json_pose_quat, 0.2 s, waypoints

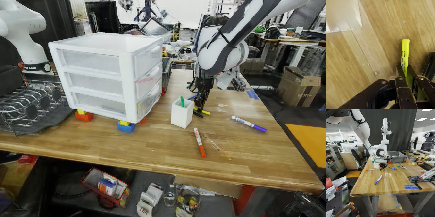R 647 82 14, -3 -1 -100, -48 88 0, 10. Camera 185 532 420, 73 -40 -55, -47 -88 2
{"arm": {"position": [0.647, 0.082, 0.014], "rotation": [0.015, 0.250, -0.968, 0.004], "gripper": 0.010}}

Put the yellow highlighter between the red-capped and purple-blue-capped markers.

{"arm": {"position": [0.644, 0.083, 0.040], "rotation": [0.015, 0.247, -0.969, 0.004], "gripper": 0.000}}
